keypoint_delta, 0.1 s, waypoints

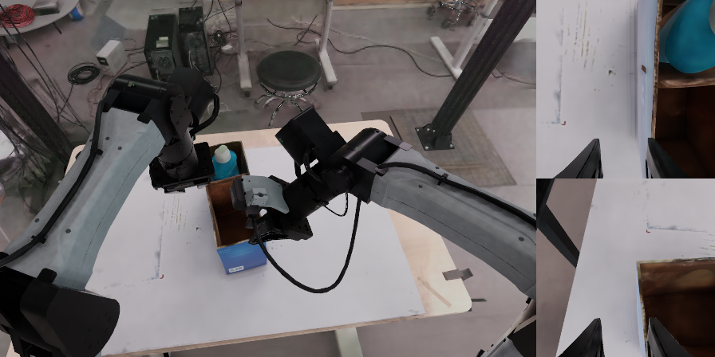R -23 486 228, -69 69 -20, -24 4 97, 28. L -149 494 330, -5 98 17, 96 0 27, 30. Camera 709, 0 82 57, 100 0 0

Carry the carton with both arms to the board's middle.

R519486494498497497493493505 L479475486500497511491497510
